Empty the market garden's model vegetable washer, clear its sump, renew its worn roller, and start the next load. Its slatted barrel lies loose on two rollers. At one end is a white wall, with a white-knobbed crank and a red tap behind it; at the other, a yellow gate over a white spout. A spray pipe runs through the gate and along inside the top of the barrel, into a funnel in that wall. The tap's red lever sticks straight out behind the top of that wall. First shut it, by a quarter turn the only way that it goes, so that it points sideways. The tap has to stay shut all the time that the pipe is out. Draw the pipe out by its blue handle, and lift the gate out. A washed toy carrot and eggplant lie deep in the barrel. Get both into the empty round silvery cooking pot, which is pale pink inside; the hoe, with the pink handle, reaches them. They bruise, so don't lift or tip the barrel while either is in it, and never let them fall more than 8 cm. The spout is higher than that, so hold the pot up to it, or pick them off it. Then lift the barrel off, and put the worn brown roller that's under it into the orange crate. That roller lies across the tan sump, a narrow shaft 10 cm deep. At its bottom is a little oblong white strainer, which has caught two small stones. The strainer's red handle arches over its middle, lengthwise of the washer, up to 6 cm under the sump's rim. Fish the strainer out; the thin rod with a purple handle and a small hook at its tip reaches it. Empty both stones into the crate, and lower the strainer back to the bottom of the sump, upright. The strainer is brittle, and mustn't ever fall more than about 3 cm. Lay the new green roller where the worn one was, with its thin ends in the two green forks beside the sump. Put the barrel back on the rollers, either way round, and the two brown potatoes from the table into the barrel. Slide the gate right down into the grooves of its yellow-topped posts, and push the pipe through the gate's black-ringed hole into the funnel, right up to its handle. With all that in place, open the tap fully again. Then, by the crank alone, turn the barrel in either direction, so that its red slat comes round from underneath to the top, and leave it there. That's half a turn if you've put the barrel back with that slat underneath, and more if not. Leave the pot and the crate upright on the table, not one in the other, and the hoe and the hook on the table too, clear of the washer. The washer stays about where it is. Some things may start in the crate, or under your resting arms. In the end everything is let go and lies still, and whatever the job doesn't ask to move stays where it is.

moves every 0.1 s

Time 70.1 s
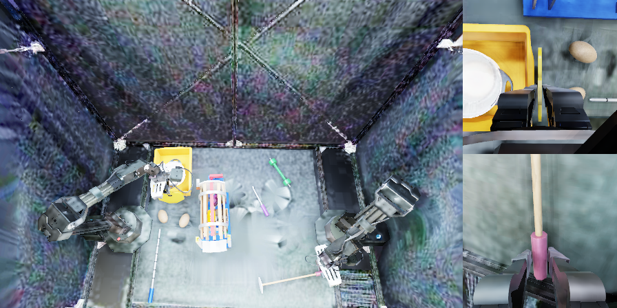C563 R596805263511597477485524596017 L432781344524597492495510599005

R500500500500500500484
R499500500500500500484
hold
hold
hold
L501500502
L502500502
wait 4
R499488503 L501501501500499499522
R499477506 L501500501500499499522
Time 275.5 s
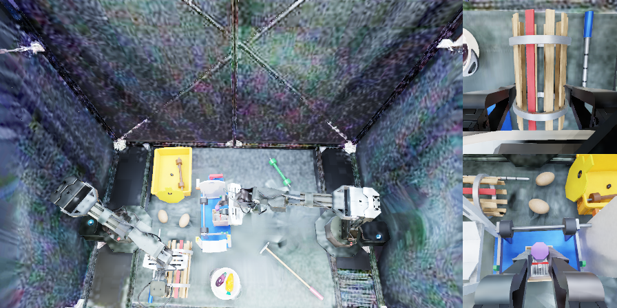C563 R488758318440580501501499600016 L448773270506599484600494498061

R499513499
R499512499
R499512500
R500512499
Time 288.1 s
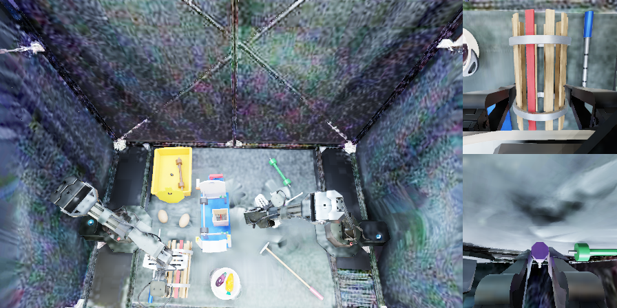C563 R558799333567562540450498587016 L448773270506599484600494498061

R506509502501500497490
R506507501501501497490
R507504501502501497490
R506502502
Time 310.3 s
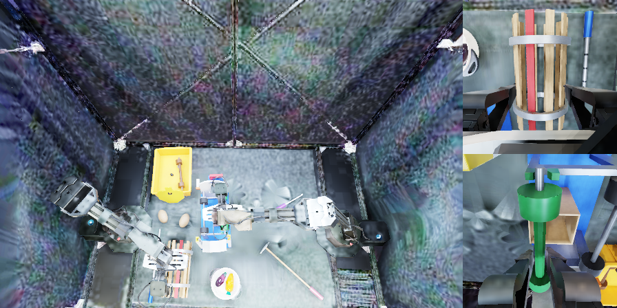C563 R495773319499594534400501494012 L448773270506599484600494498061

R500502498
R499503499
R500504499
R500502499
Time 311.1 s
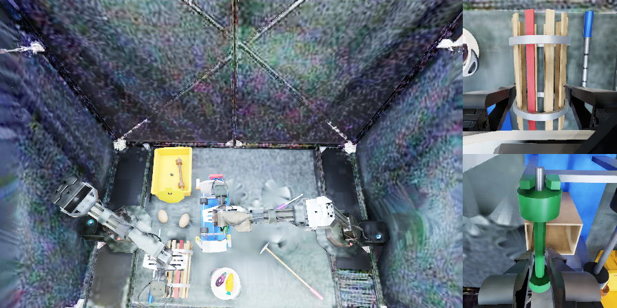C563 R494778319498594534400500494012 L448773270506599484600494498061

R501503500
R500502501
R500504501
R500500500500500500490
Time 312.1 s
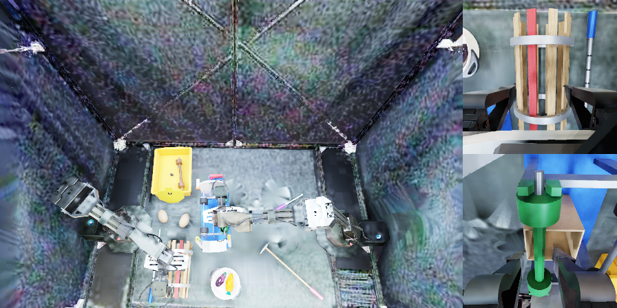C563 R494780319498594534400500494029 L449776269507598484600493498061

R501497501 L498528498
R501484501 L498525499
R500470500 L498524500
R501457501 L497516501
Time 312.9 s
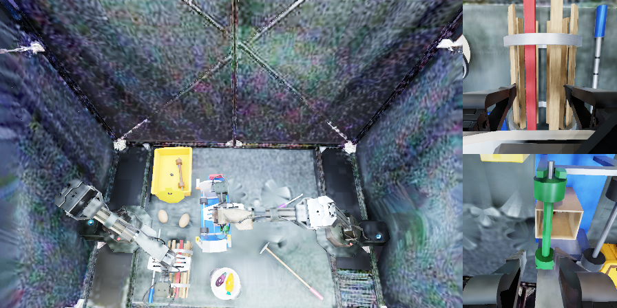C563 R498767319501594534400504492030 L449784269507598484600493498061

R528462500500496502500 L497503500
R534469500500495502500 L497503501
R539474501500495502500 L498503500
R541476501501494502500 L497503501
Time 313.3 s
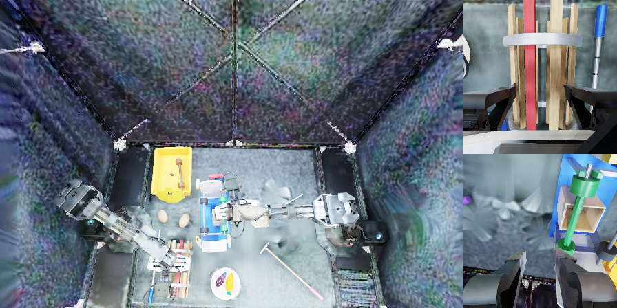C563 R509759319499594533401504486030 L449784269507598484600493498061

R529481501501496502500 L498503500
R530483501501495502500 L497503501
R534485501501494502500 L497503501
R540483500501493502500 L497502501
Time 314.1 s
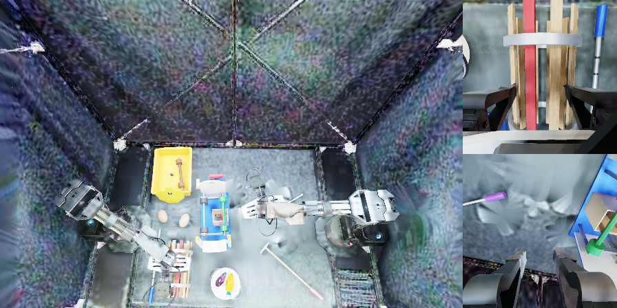C563 R531753319494594533403502475030 L449785269507598484600493498061

R525491500501495502500 L497502501
R521494500501496502500 L497503501
R516495501501497501500 L497503501
R513496500 L497502501
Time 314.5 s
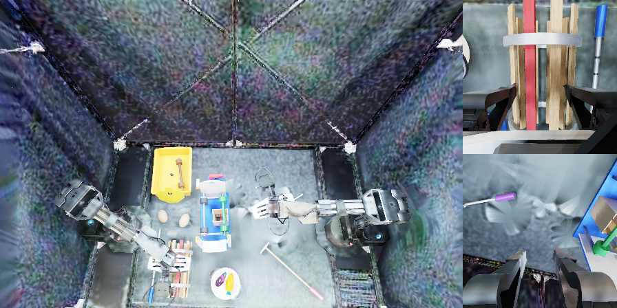C563 R538751319491594532404501471030 L449785269507598484600493498061

R511496500501498501500 L497503501
R509496500 L498502500
R507497500 L497502501
R507498500 L498502501
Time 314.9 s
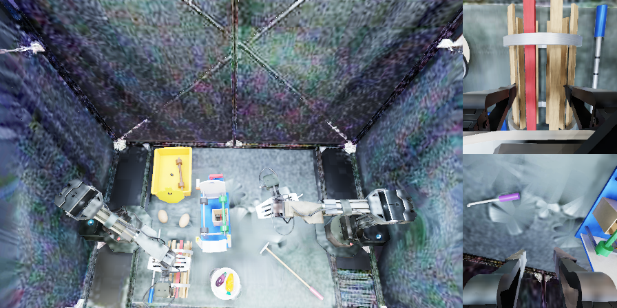C563 R541750319490594532405500470030 L449785269507598484600493498061

R506498500501498501500 L497502501
R506497500 L498502500
R504498500 L497502501
R502498500 L498502500
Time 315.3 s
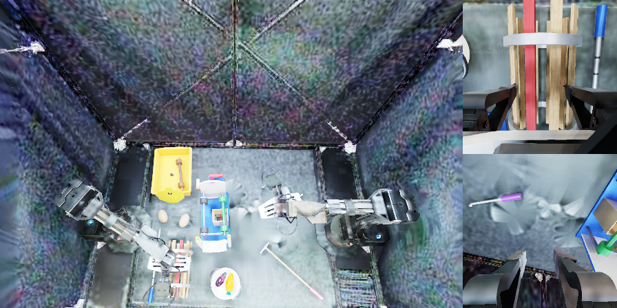C563 R543750319489594532405499469030 L449785269507598484600493498061

L497502500
L498502500
L497502501
L497502500
L498502500
L498502500
L497502501
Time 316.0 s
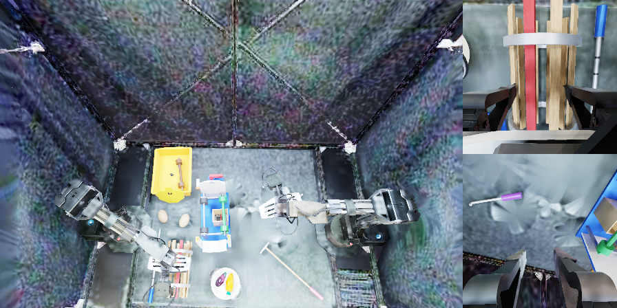C563 R543749319488594533405499468030 L449785269507598484600493498061

L497502501
L497502501
L497502501
L497502500
L498502501
L498501500
L498502501
hold
L498501500
hold
L498501500
L498502501
L498501500
L498501500
hold
L499502500
L498502500
L498502501500500500460
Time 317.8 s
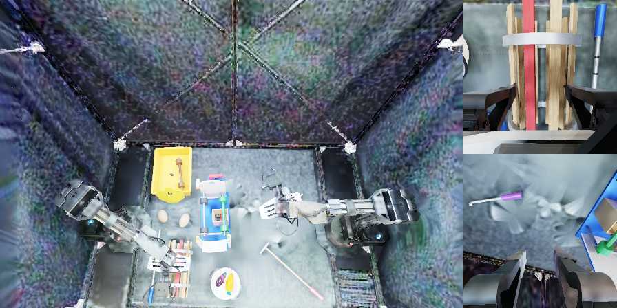C563 R543749319488594533405500468030 L449785269506599484600493498055

L497502501500500500460
L498502500499500500460
L500501500500500500460
L500500500500500500460
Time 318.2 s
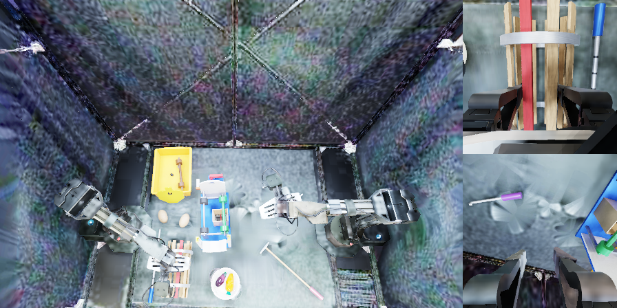C563 R543749319488594533405500468030 L448785269506598484600493498043

L500500500500500500460
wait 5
L500489500
L499477500
L499460503
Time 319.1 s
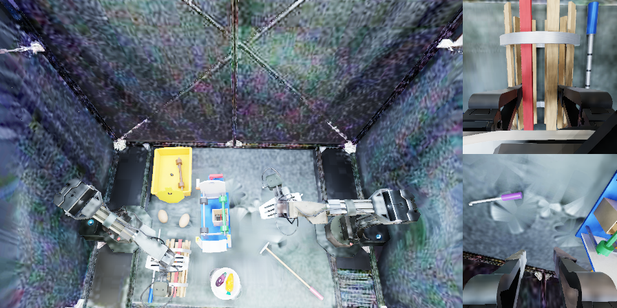C563 R543749319488594533405500468030 L446782270503599485600496496043

L502446504498499496490
L503439511498497495490
L503437518498496494490
L504437524499495494490
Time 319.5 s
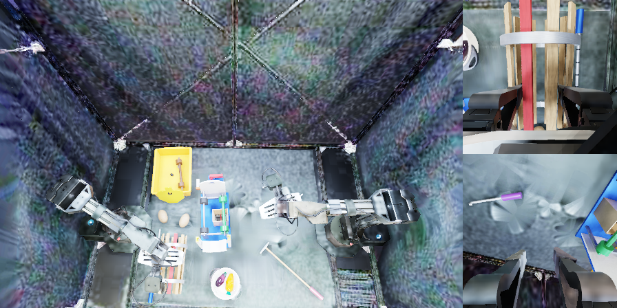C563 R543749319488594533405500468030 L445764273506599484600493497043

L505437526499495494490
L507439527499495495490
L509440529499495495490
L514442531499496494490
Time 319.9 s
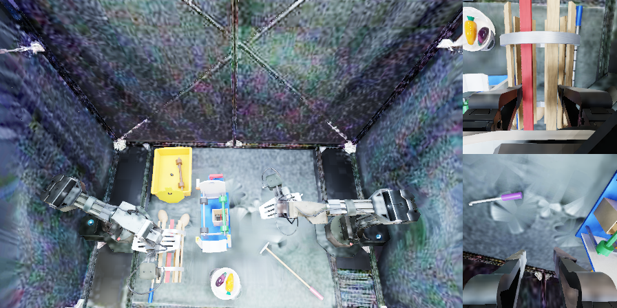C563 R543749319488594533405500468030 L446746283510598485599490502043

L518444532499497494490
L527449534499497494490
L533455535500497495490
L536466533500497495490
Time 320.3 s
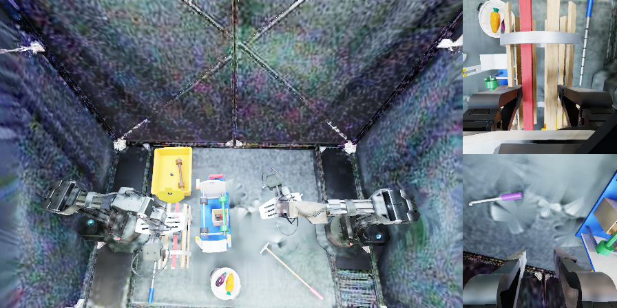C563 R543749319488594533405500468030 L455730293515598485599485504043

L535473530500497495490
L531479526500497496490
L531481526500498496490
L532483527500498496490
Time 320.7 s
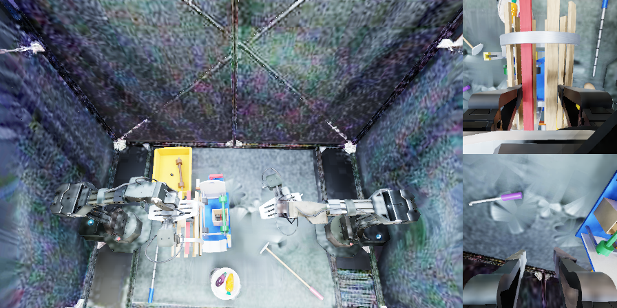C563 R543749319488594533405500468030 L465725302518597485598483505043

L531484527500498496490
L531485528500498495490
L531487528500499495490
L529488527500499495490
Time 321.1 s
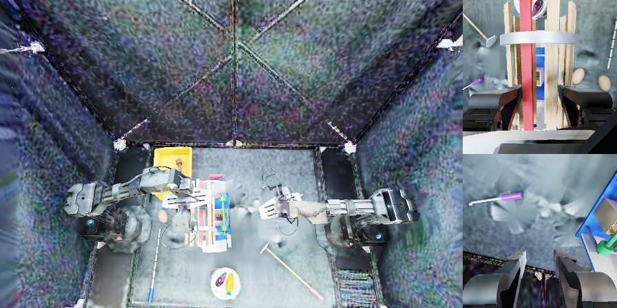C563 R543749319488594533405500468030 L476722311520597485598480505043

L519490519500498496490
L514497515500499496490
L512502513500499496490
L512504514500499496490
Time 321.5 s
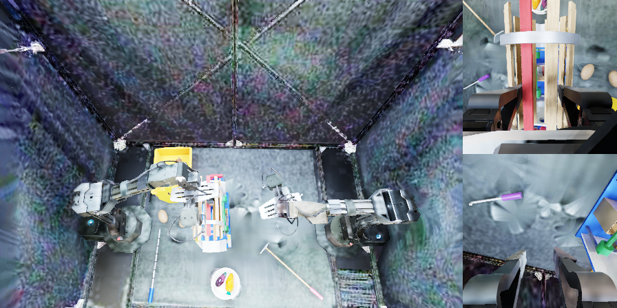C563 R543749319488594533405500468030 L481723315523596485597478505043

L508504512500498497490
L504505508
L502505506
L500504505
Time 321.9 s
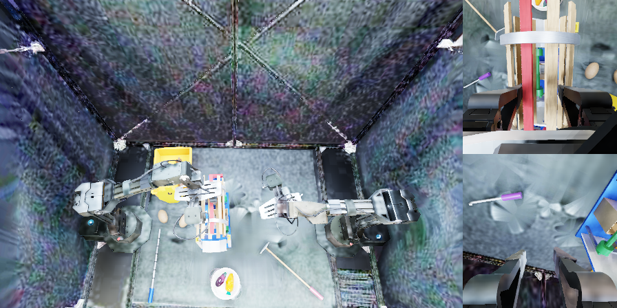C563 R543749319488594533405500468030 L483726317523596485597478506043

L499503505
L499501504
L498499504500499497490
L498497504500499497490
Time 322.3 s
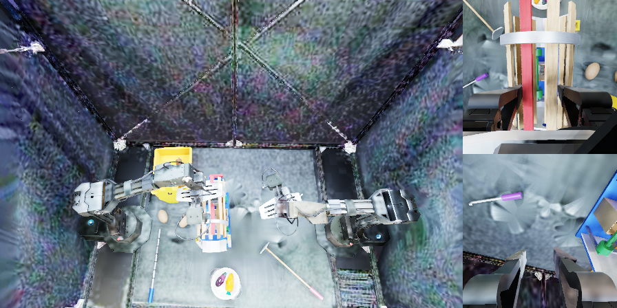C563 R543749319488594533405500468030 L484730317522596485598479506043

L498495504500499497490
L497494504500499497490
L497492504500499497490
L498491504501499497490
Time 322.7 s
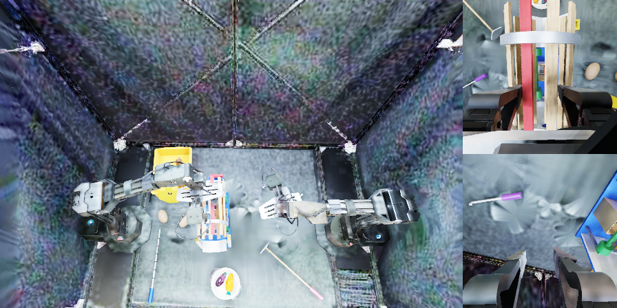C563 R543749319488594533405500468030 L483731317522596485598479505043

L498491504501499497490
L498491504500499496490
L498491503500499497490
L498491503500499497490
L498491503501498497490
L498491503501498497490
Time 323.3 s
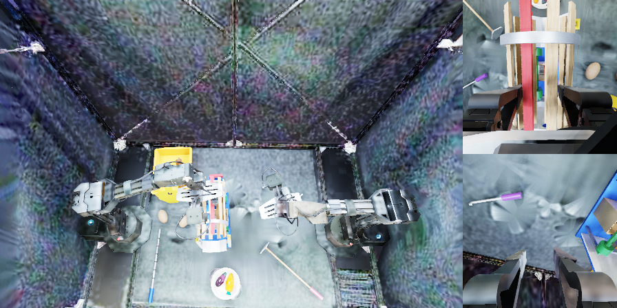C563 R543749319488594533405500468030 L484731317522596485597478505043

L498491503500499497490
L498491502500499497490
L498490503500499497490
L497491503500498497490
L498491503500498497490
L498490503500498497490
L497490503500499497490
L498491503500499497490
L498491504501498497490
L498491504501498497490
L498491503500499497490
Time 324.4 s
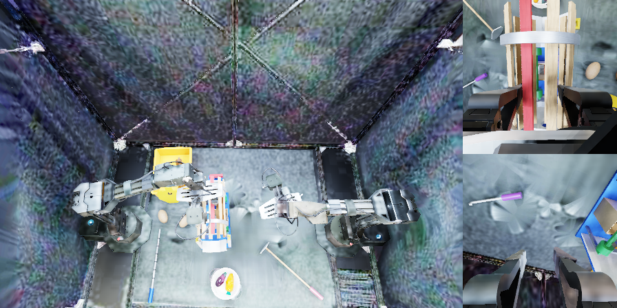C563 R543749319488594533405500468030 L484731317522596485597478505043

L498491503500499497490
L498491503500498497490
L498491504501498497490
L498491503500499497490
L498491503500499497490
L497493503500498497490
L497495504501498496490
L497496505501498496490
L497497505501498496490
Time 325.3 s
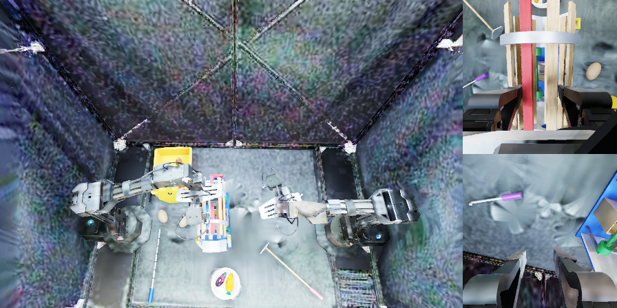C563 R543749319488594533405500468030 L483732317523596485597477506043

L497497505501498495490
L497495505501498496490
L498495505501498496490
L498497505501499496490
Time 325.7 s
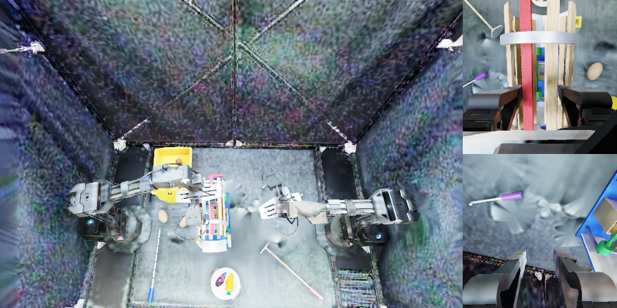C563 R543749319488594533405500468030 L483734317524596485597476506043

L498497505501499496490
L498498505501499497490
L498497505501498497490
L498496505500498496490
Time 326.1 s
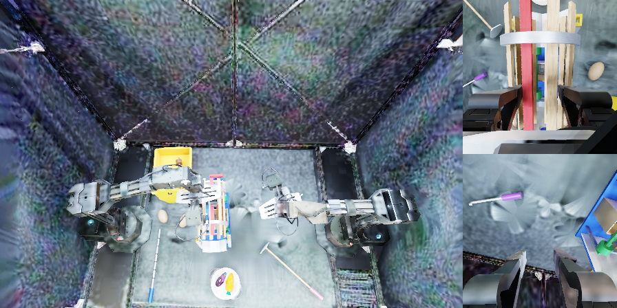C563 R543749319488594533405500468030 L483736317525596486597476506043

L498496504500498497490
L498496504500499497490
L499498504
L499498503
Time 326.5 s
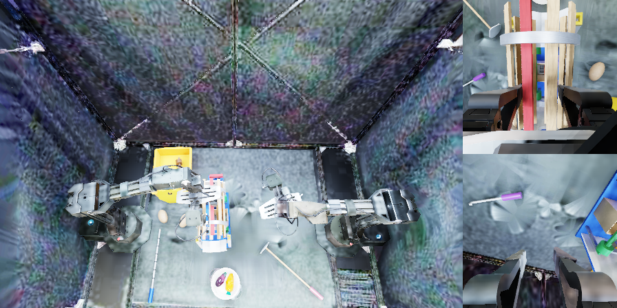C563 R543749319488594533405500468030 L483738318525596485597476506043

L499497503
L499496504
L499496504501499497490
L499497504
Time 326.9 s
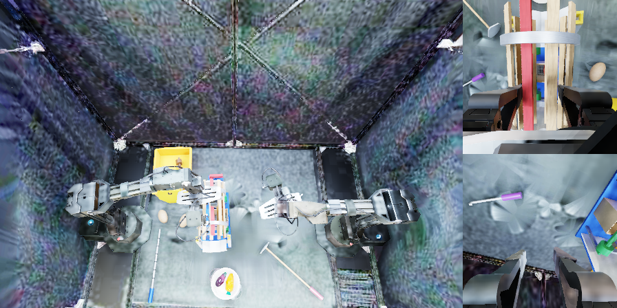C563 R543749319488594533405500468030 L483739318525596485597476506043

L499497505
L499497505
L499497505
L499496505
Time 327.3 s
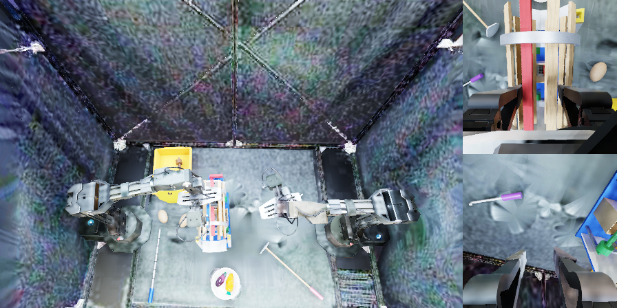C563 R543749319488594533405500468030 L483741318525596485597476505043

L499495506500499497490
L499496506500499497490
L499497507500498497490
L499498506500498497490
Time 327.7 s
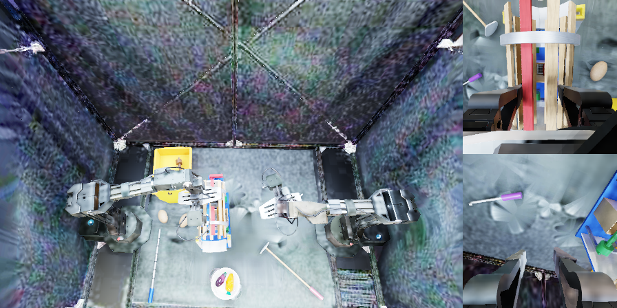C563 R543749319488594533405500468030 L483743319525596485597476505043

L499498506500499497490
L499496505
L499495504501499497490
L499496504501498497490
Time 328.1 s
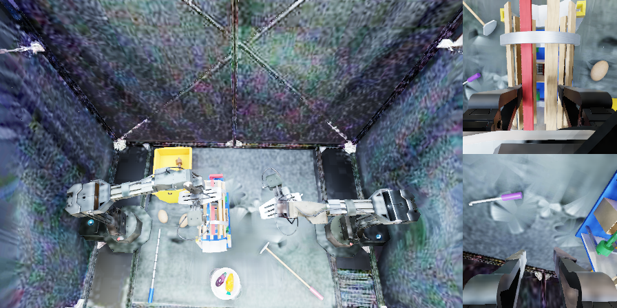C563 R543749319488594533405500468030 L483745319525596485597476505043

L499497504500499497490
L499498504
L499498504
L499496504501498497490
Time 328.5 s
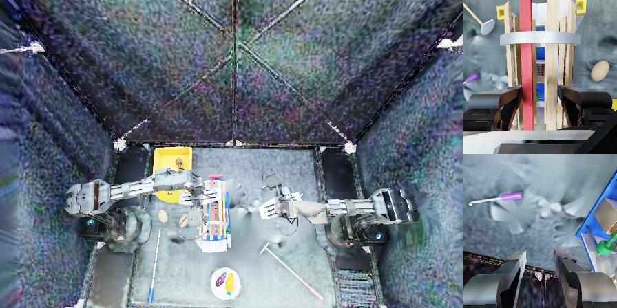C563 R543749319488594533405500468030 L483747319525596485597476505043

L499496504501498497490
L499496504501498497490
L500497503
L499497503
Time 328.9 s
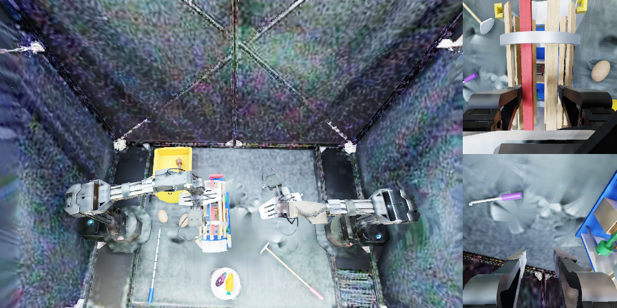C563 R543749319488594533405500468030 L483749319525596485597476505043

L500498503
L499496503
L500496503
L500497503
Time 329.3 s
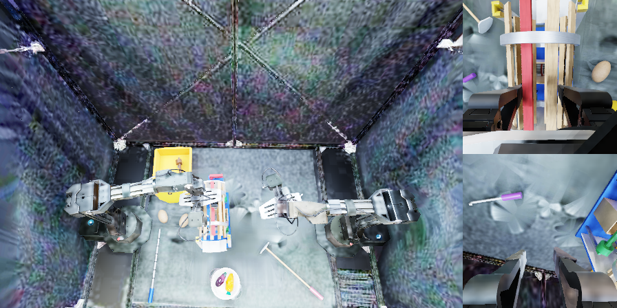C563 R543749319488594533405500468030 L482750319525596486597476506043

L500497503
L500498503
L499498503
L499497503
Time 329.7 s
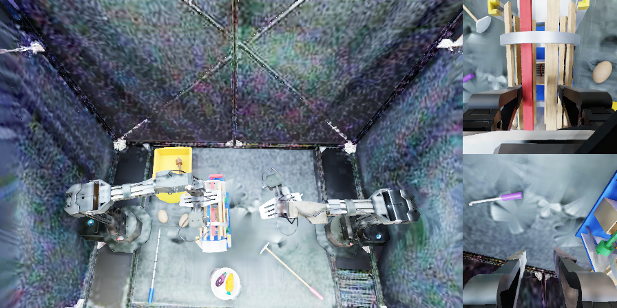C563 R543749319488594533405500468030 L482753319525596486597476506043

L500496503
L500496503
L500498503
L500498503
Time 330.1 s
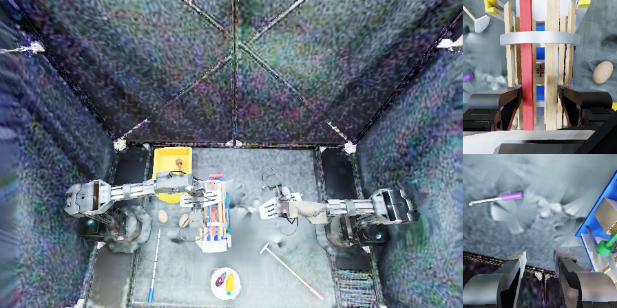C563 R543749319488594533405500468030 L482754319525596486597476506043

L500498503
L500496502
L500497503
L500497503
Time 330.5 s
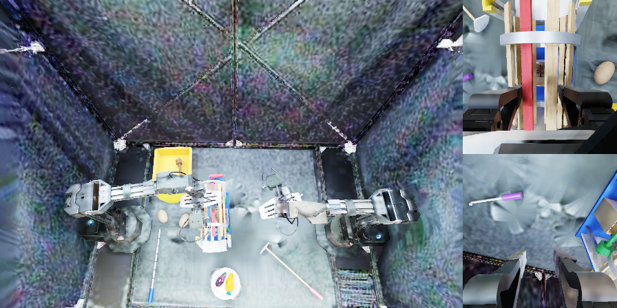C563 R543749319488594533405500468030 L483756320526596486597475506043

L500499503
L499501503
L498501502
L499501502
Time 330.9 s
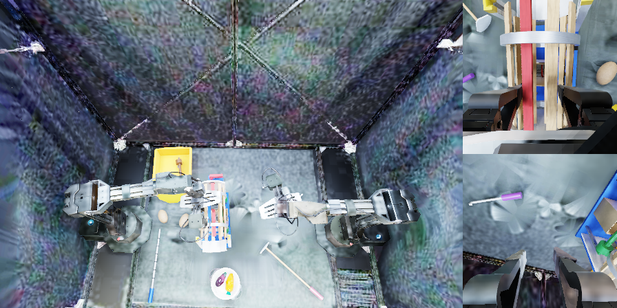C563 R543749319488594533405500468030 L483756320527595486596473506043

L499501502
L499500502
L499501502
L499501503
L499501503
L498501502
L498501502
L499501502
L499501502
L499501503
L499500504
L498499505
L499499505
L499499505
L499499505
L499500505
L499500505
L499499505
L499500505
L499500505
L499500505
L499500505
L500499505
L500499505
L499499504
L499500504
L499500505
L499500505
L500499505
L500497506
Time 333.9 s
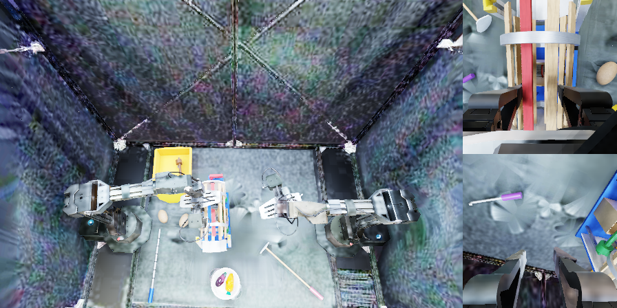C563 R543749319488594533405500468030 L483756320528595486596473506043

L499494507
L499494507
L500495507
L501496506
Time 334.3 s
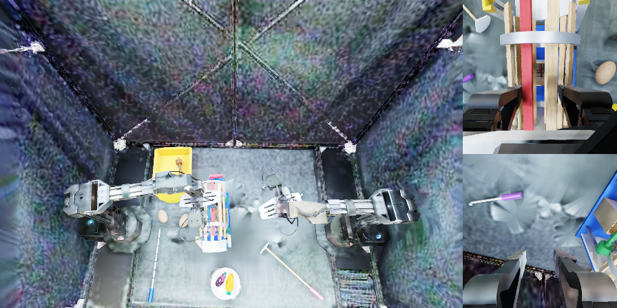C563 R543749319488594533405500468030 L482756320527595485596474506043

L501496506
L501496506
L501496506
L501496506
L501495506
L501496506
L501496506
L500496506
L501496506
L501496506
L500496506
L501495506
L501496506
L501496506
L501495506
L501495506
L501496506
L501495506
L501496506
L501496506
L501495506
L501495506
L501496506501499499518
L501495506501499499518
L501495506501499499516
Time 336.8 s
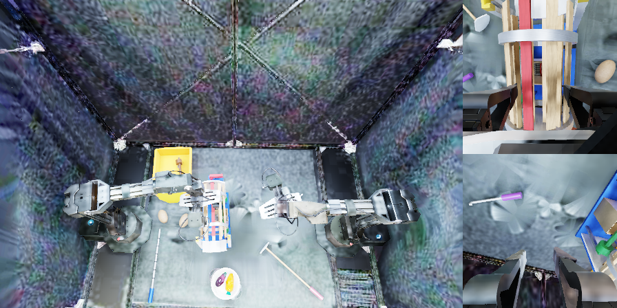C563 R543749319488594533405500468030 L482756320526595486596474505058

L501496505
L502496503
L502496503
L502495503
L502495503
L502495503
L499483503
L496470503
